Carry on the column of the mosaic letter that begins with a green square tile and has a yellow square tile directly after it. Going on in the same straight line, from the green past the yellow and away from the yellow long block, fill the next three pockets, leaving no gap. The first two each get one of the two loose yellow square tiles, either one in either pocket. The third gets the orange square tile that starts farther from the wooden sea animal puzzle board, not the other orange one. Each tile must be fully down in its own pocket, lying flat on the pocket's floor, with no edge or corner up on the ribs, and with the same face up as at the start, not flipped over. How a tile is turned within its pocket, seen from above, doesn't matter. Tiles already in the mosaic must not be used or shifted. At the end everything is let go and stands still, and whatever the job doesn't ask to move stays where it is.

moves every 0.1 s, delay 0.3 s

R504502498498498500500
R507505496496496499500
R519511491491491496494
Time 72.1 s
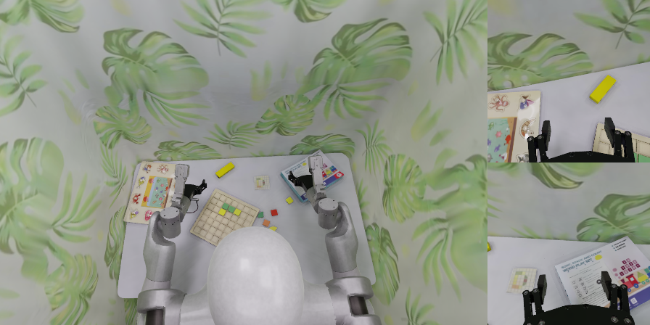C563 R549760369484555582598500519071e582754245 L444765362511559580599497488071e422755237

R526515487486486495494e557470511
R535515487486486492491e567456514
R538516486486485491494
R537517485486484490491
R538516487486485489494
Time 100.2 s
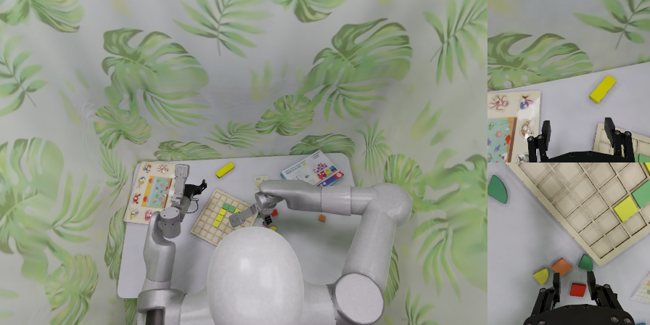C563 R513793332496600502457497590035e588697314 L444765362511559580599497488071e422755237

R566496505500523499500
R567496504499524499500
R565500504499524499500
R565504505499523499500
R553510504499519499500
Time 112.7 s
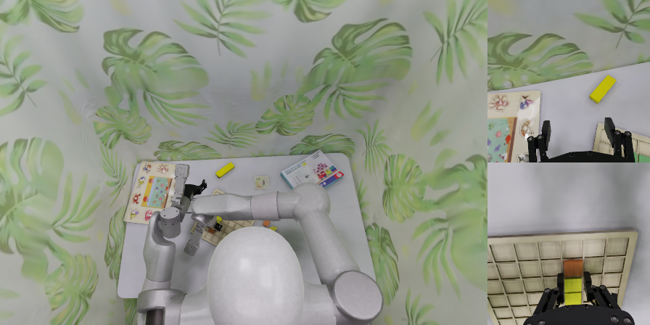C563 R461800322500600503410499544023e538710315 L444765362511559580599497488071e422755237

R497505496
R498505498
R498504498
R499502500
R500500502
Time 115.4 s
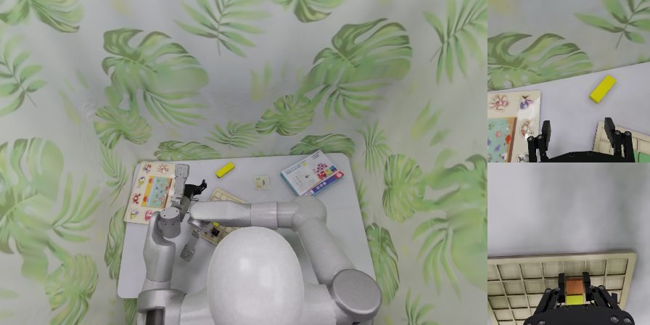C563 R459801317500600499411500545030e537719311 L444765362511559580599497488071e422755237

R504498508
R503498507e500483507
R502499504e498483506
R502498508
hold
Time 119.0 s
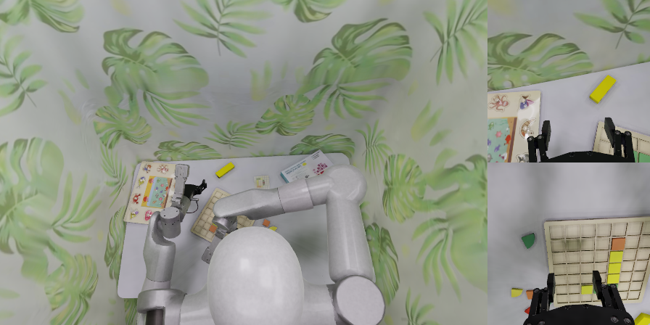C563 R481780312500600500411500545049e557689322 L444765362511559580599497488071e422755237

done
